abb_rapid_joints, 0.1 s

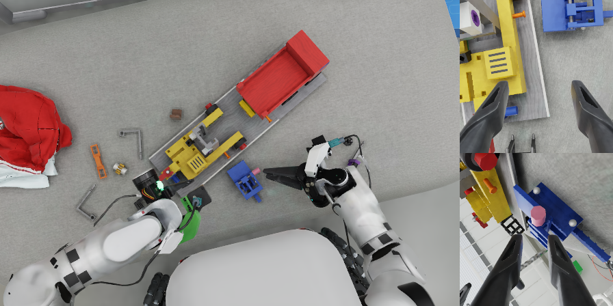R joints -9 -24 19 12 107 -15 46, 232 -93 33, 34 80 -49, -53 -27 -80, 18. L joints -62 54 -85 -30 -51 3 39, 223 59 130, 28 -56 -78, -95 -30 -12, 41. Camera 204 9 1023, 9 -3 -100, -22 -97 1
T_ROB_R: MoveAbsJ [-8.5,-24.0,18.7,11.7,107.0,-15.3,46.2], vmax, fine, tool0;
T_ROB_R: g_MoveTo 17.8;
T_ROB_L: MoveAbsJ [-62.2,53.8,-85.4,-30.5,-50.7,2.6,39.1], vmax, fine, tool0;
T_ROB_L: g_MoveTo 40.7;

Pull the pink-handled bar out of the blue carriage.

T_ROB_R: g_MoveTo 17.3;
T_ROB_L: MoveAbsJ [-62.0,52.4,-85.2,-29.8,-50.4,2.9,40.8], vmax, fine, tool0;
T_ROB_L: g_MoveTo 41.2;
